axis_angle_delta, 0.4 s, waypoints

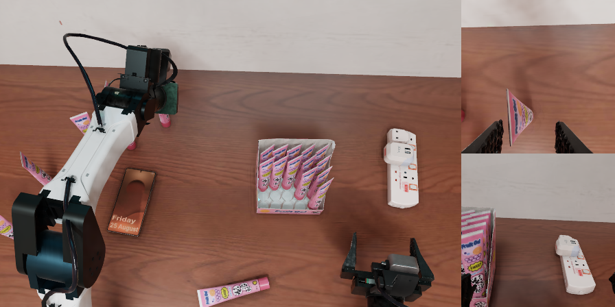R 242 -267 196, 99 -12 -6, -11 -98 15, 96. L 574 178 164, 65 -2 -76, -4 -100 -1, 34. Camera 75 -4 878, 44 2 -90, 4 -100 0

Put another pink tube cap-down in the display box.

right position: 0.0 0.0 0.0; rotation: 0.37 -0.70 0.61 0.1
left position: 0.6 0.9 1.3; rotation: -0.25 -0.65 0.71 2.4; gripper: 3.4
